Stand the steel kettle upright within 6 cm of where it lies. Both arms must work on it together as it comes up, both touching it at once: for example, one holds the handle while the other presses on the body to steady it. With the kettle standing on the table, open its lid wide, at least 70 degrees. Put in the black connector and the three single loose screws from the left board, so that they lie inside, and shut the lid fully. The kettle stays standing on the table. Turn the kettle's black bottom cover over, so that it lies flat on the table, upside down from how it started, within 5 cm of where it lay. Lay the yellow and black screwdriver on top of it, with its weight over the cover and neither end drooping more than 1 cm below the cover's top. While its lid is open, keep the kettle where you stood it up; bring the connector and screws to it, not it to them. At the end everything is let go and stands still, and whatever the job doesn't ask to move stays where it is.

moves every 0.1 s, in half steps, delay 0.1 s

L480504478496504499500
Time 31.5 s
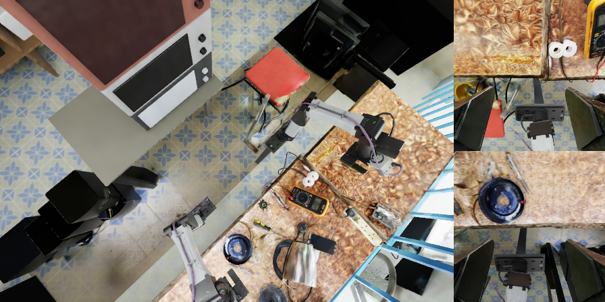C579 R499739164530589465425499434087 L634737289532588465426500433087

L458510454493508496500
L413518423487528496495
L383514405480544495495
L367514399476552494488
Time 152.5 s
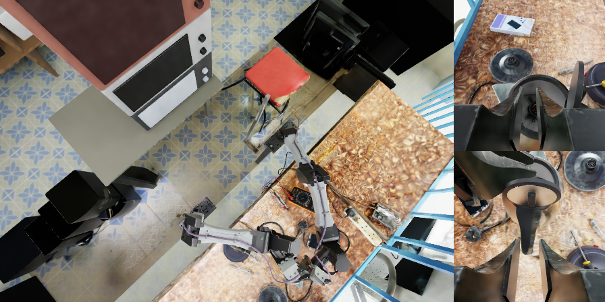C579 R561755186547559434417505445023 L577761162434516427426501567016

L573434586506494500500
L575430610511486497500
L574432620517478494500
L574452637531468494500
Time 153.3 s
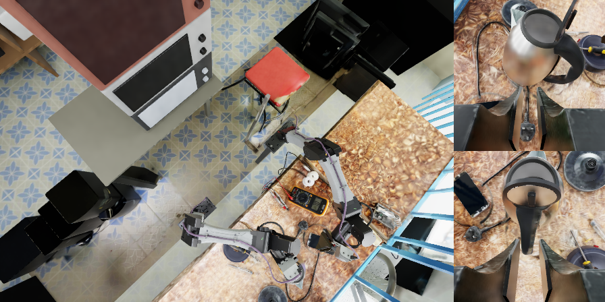C579 R561755186547559434417505445023 L601756194453539421412482544018

L594554672563444491500
L591558672563446491500
L587558673562448490500
L582564675562448490500
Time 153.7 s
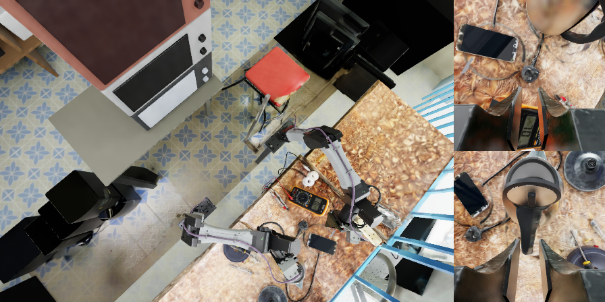C579 R561755186547559434417505445023 L616764217474563426404475512019

L581566676563448491500
L581570673565446493505
L579574672568444493505
L575578665571442493500
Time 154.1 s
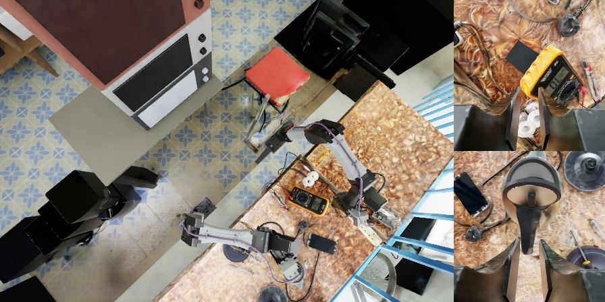C579 R561755186547559434417505445023 L629774237491580441404477484021

L572582659572440494500
L572598642568446495500
L571622637565450498500
L557618612551464502500
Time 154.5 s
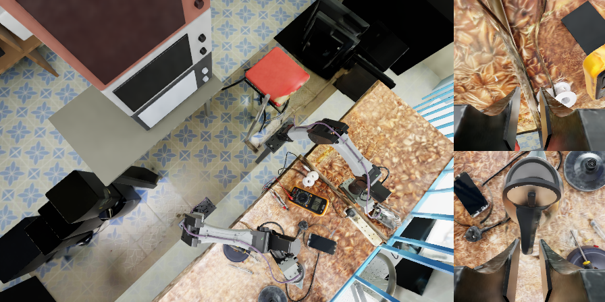C579 R561755186547559434417505445023 L643786258507595469413491451023

L546598585534478499500
L531552549518488495500
L518524528510494493500
L508510521508496494500
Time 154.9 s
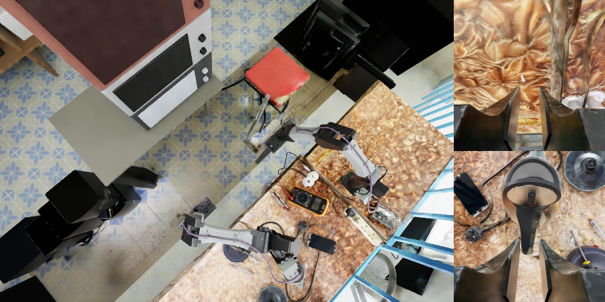C579 R561755186547559434417505445023 L650800268507599485419497441023

L501510523508498497500
L496510524510498498500
L495510526510498498500
L496506521508498500500
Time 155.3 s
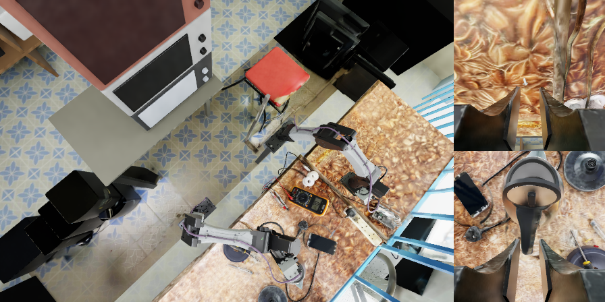C579 R561755186547559434417505445023 L651800268509598484420498441023

L499500516
L500496508
L500496506
L499496504
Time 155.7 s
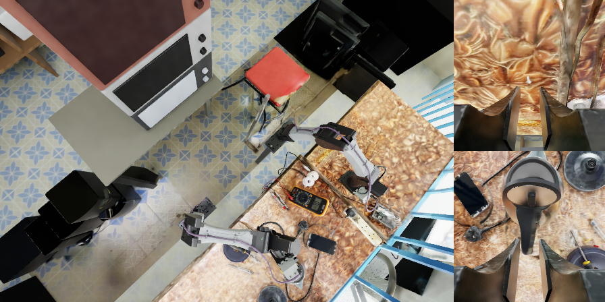C579 R561755186547559434417505445023 L650802270509599488420500440023

L499494501
L500494500
L499494499
L499494499
L499496499
L499496499
L499496499
L499496499
L499496499
L500496500
L500496500
L500496500
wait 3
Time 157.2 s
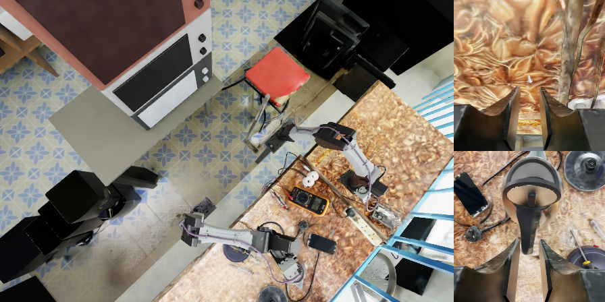C579 R561755186547559434417505445023 L651801271510599488420501440023

hold
L500510500
L500518500
L500520500
L503522497
L506524494
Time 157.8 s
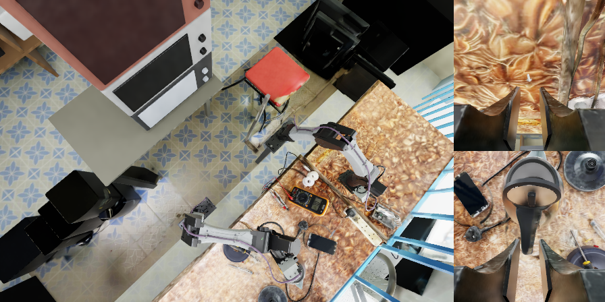C579 R561755186547559434417505445023 L650802271509599489420500440023

L508522494
L508524494
L510526493
L507528493
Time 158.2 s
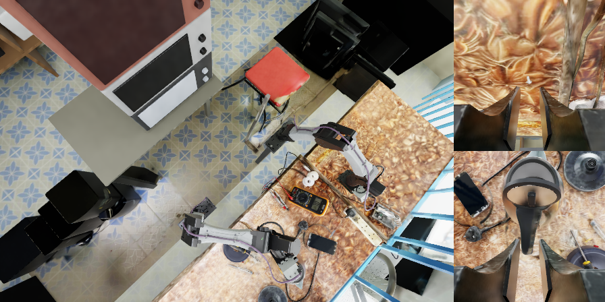C579 R561755186547559434417505445023 L650803271509599489420500440023

L506528494
L507528496
L507526496
L506524494
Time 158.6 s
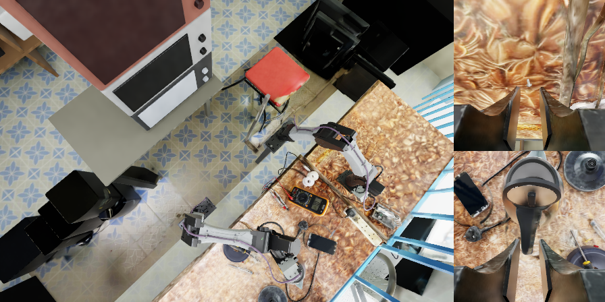C579 R561755186547559434417505445023 L650804271510599488420501440023

L506524494
L504522496
L504522496
L504522496
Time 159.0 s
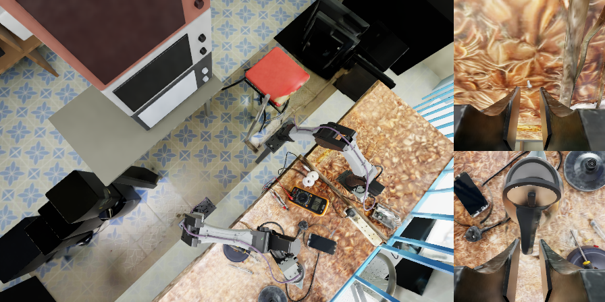C579 R561755186547559434417505445023 L650805271510599488420501440023

L503522497
L501520499
L500518500
L499512501
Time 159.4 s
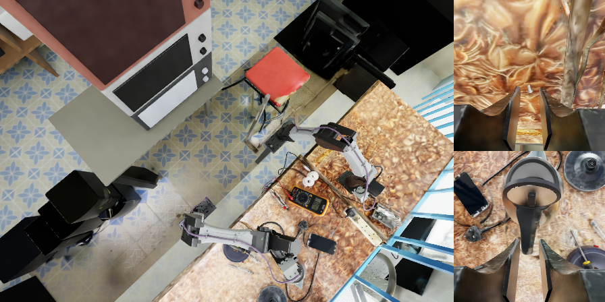C579 R561755186547559434417505445023 L651806271510599488420501440023

L499504501
hold
hold
L500500500500500500477
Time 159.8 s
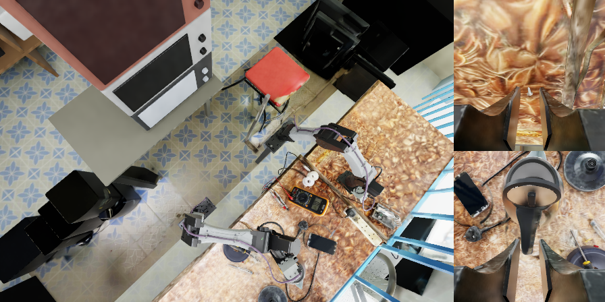C579 R561755186547559434417505445023 L651807271510599488420501440023

L500496500500500500477
L499498501501500501489
hold
hold
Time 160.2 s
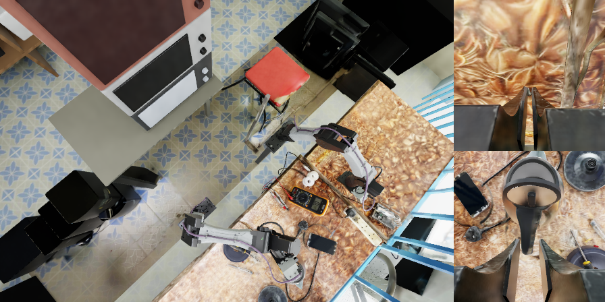C579 R561755186547559434417505445023 L651807270510599488420501440005

hold
hold
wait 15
L493468496
L487438493
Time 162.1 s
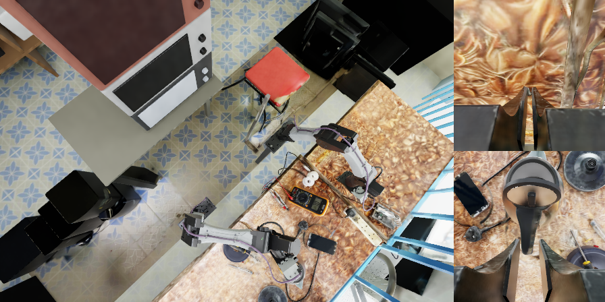C579 R561755186547559434417505445023 L650807271509599488420500440005

L468404475484514499496
L450380463467526499496
L429368441450542500496
L420364419435556499496
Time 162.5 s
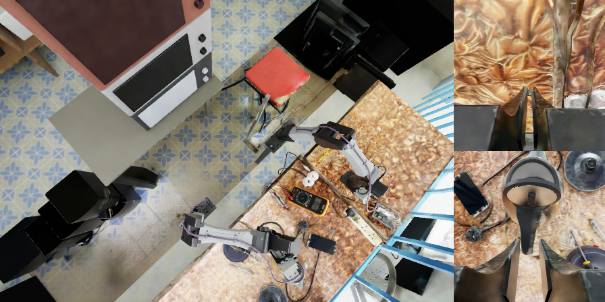C579 R561755186547559434417505445023 L649800269508599486419499442005

L414378399429564502496
L408392388427568505496
L403402372425570506496
L404396360421570502496
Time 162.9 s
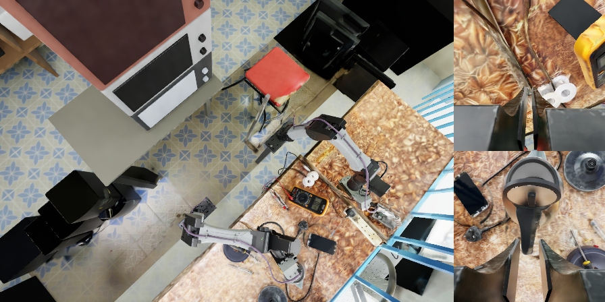C579 R561755186547559434417505445023 L639782258501591458407485466005

L407386343414570498496
L409374334408568495496
L409374328405568495496
L406382326407568497496
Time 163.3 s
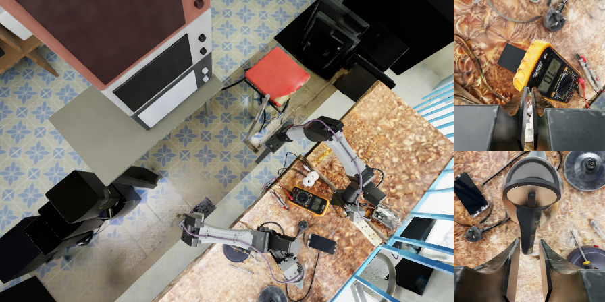C579 R561755186547559434417505445023 L624772236477571433404474506005

L405398324409570499496
L404414326411570501496
L402424333417564501496
L400422338421560499496
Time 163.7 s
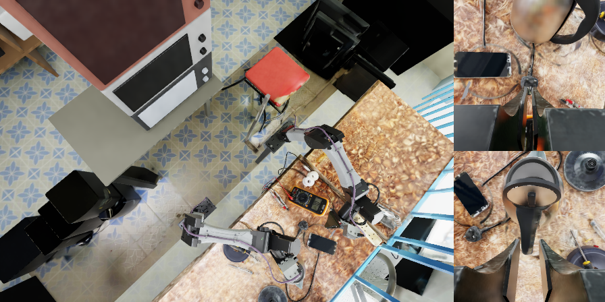C579 R561755186547559434417505445023 L611763210454543422411482542005

L404420354435546499496
L409424369449534498496
L418438392466520501496
L425450404476512502496
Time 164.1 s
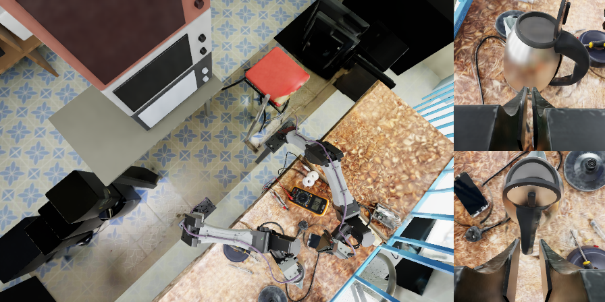C579 R561755186547559434417505445023 L598759187438525425422495562005

L436470417484508502496
L443484421489502500496
L450496433490500502496
L456502445493498502496
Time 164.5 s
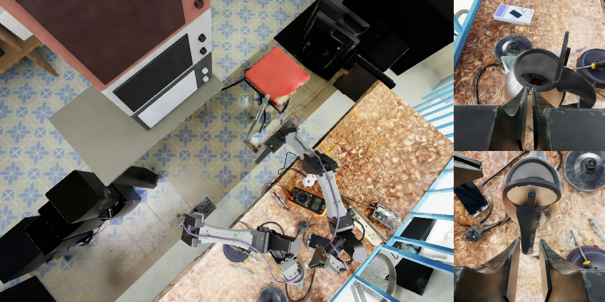C579 R561755186547559434417505445023 L588755173435519427425499566005

L458504452
L461498452494498500496
L462506459
L462518467
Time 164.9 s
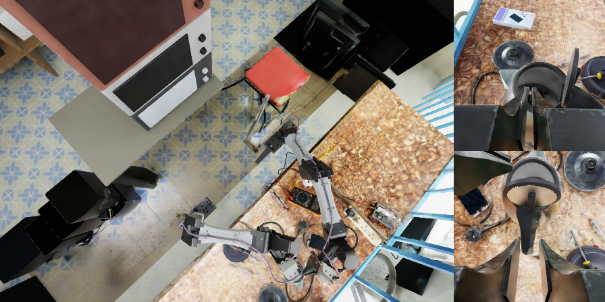C579 R561755186547559434417505445023 L582757166435519426425499566005

L470530477
L475534479
L485520483493500502496
L488510486492500500496
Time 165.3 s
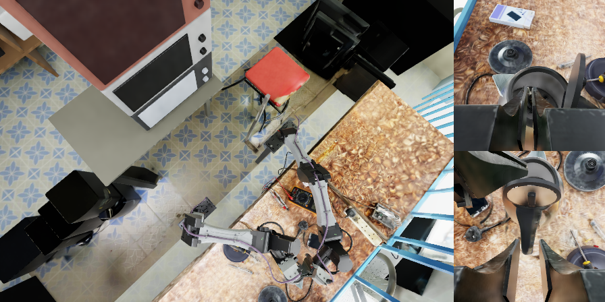C579 R561755186547559434417505445023 L579762164435521427425498566005

L490504488492502500496
L490500488492502500496
L488500489492502500496
L488498489492502500496
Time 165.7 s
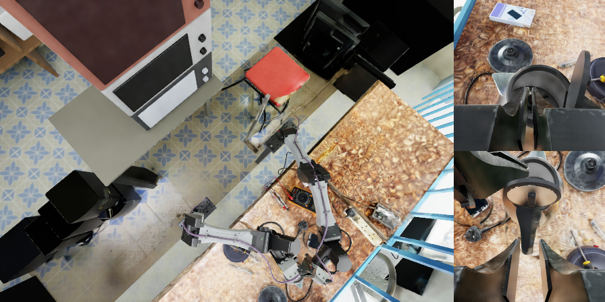C579 R561755186547559434417505445023 L579763164436521426424497565005

L490496490492502500496
L491498492492502500496
L494502494
L499504499
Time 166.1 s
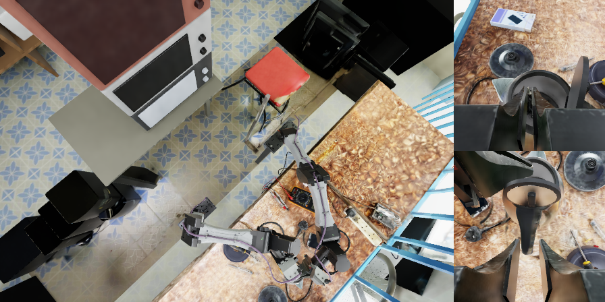C579 R561755186547559434417505445023 L577762162435518426425500566005

hold
hold
L500496503
hold
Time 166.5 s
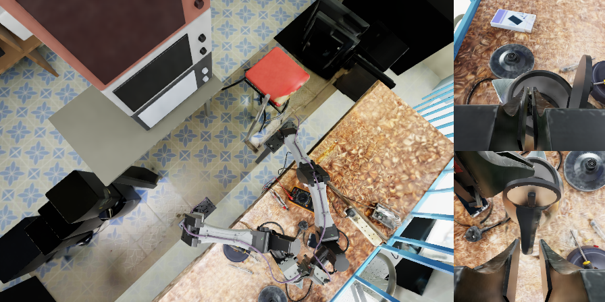C579 R561755186547559434417505445023 L577763162435517426425500566005

hold
L500496503
L500494503
L500494503
L500492503
L501492501
L500492500
L499492501
L499492501
L501492501
L500492500
L499492501500500500514
L500492500500500500511
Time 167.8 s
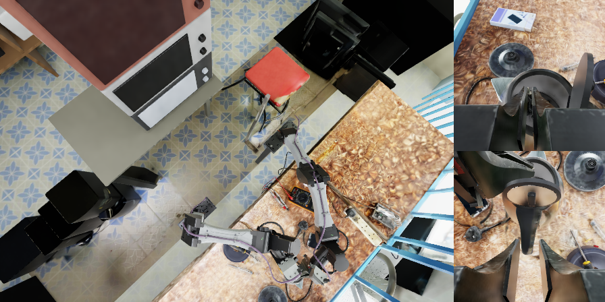C579 R561755186547559434417505445023 L577764162435518426425500566006

L500492500500500500508
L500492500
hold
hold
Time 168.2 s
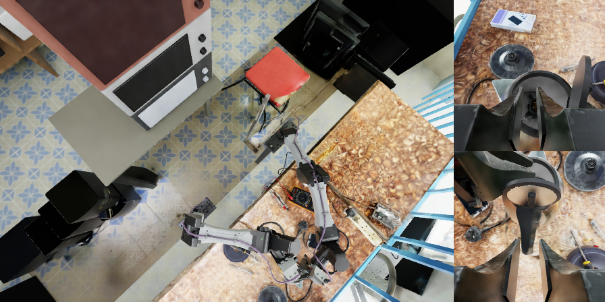C579 R561755186547559434417505445023 L577763162435517426425500566016

L506476503494500500500
L511450503484500499500
L529440519489500500500
L543430536493500499500
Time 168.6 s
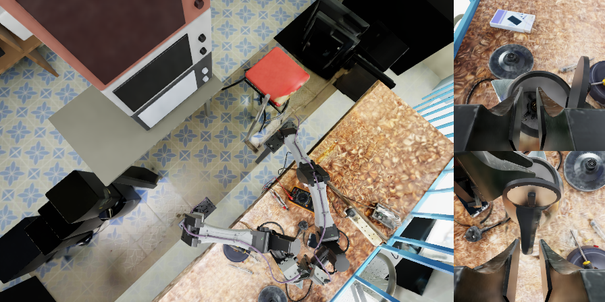C579 R561755186547559434417505445023 L577763162435517426425500566016

L564430558497498500500
L578434577501496499500
L589448595503492497500
L589462604503490494500
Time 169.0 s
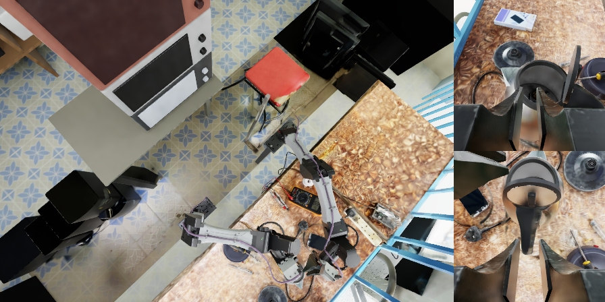C579 R561755186547559434417505445023 L586757169436518425424497565016

L596480616507484493500
L604486623507478490500
L612496632508474488500
L617500633510472487500
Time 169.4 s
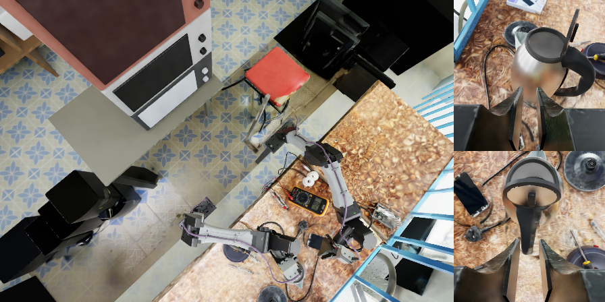C579 R561755186547559434417505445023 L603755187444523420417493556016

L617510630510470487504
L617522630511470486500
L614538630512470487505
L615544629515470487500
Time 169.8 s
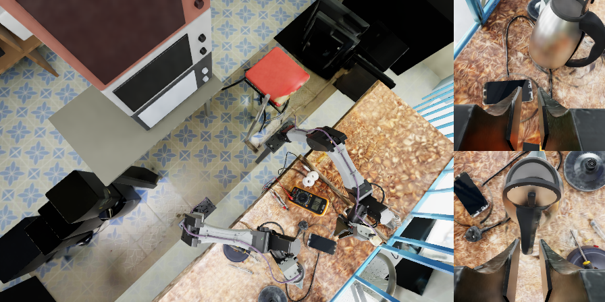C579 R561755186547559434417505445023 L623756207459529414409493541020

L615550626515470487500
L614554624515470487500
L611562622518470487500
L609568617518470487500
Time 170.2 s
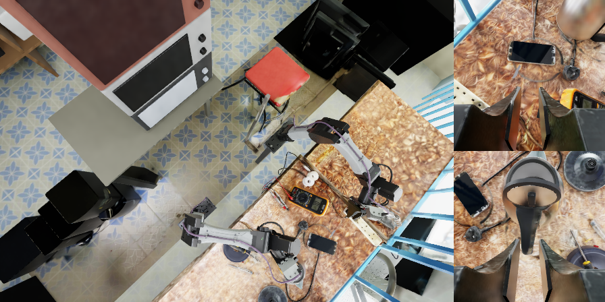C579 R561755186547559434417505445023 L643763226476537410403494524021

L603572603518470487500
L597582592520472488500
L587590571520476491500
L582600559517480494500
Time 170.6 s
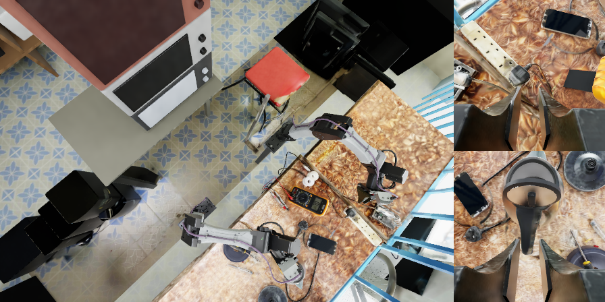C579 R561755186547559434417505445023 L660770242493543410400498507021

L572610541516486498500
L567606531511490497500
L558592517508494494500
L555578508505498491500
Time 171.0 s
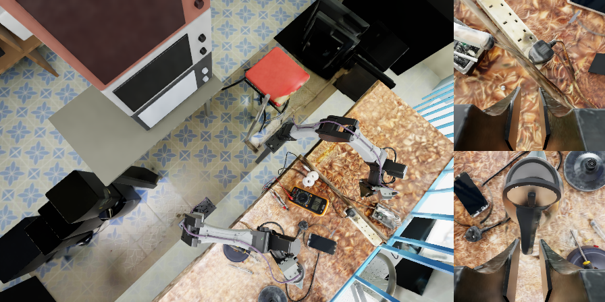C579 R561755186547559434417505445023 L670783248499549413400496499021

L548560502503498489500
L545548496500500489500
L539542493500498489500
L538542492500500489500
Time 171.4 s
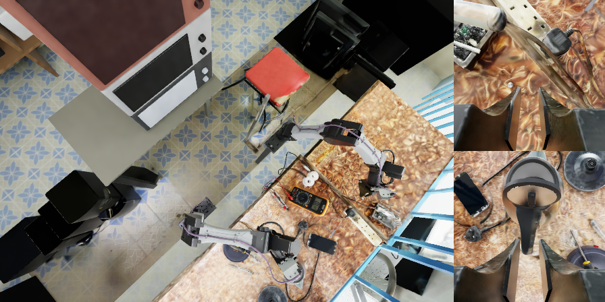C579 R561755186547559434417505445023 L674792247499550413400496499021

L535546492501500490500
L534548491501498493500
L527538492501498493500
L520528497501498493500
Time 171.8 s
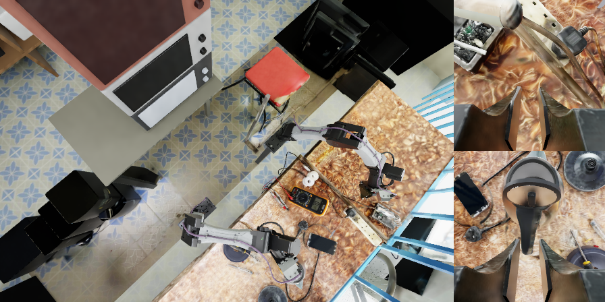C579 R561755186547559434417505445023 L678797246500550413400497499021

L516518501501498493500
L514514502501500493500
L511516503
L510516501
